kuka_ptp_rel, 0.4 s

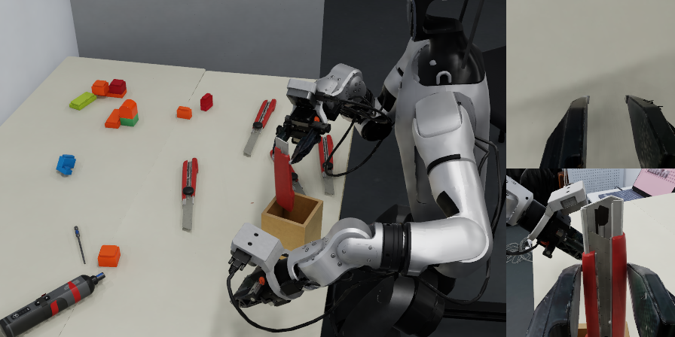R joints -38 -2 26 -34 29 66 15, 228 136 204, 25 96 -15, 96 -26 -5, 26. L joints 14 66 23 -9 -51 42 -26, 259 322 75, 71 -18 -68, -24 -97 1, 23. Camera 87 1010 819, 17 -79 -59, -98 -21 0

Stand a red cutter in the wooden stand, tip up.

R: PTP_REL {A1 4.54, A2 -3.61, A3 6.15, A4 10.48, A5 -4.28, A6 -15.65, A7 3.79}
R: GRIP(7.3)
L: GRIP(24.1)
